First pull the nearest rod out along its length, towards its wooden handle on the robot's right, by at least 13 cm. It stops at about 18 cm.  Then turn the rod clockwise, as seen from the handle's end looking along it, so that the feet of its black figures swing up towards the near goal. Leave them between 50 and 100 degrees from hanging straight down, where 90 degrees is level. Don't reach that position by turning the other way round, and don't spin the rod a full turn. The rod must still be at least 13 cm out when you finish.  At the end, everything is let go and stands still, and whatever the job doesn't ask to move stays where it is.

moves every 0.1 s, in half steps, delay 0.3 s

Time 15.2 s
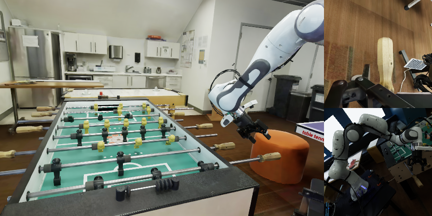C515 R628590463574564479528442423088e617471393

hold
hold
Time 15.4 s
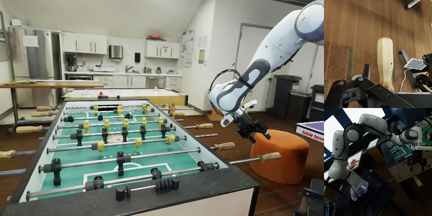C515 R628590463574564479528442423088e617471393

hold
hold
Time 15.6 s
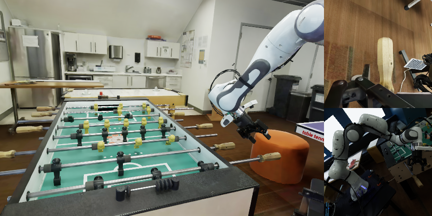C515 R628590463574564479528442423088e617471393

hold
hold
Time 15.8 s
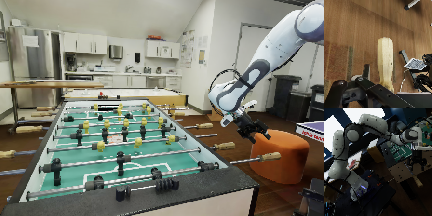C515 R628590463574564479528442423088e617471393

done
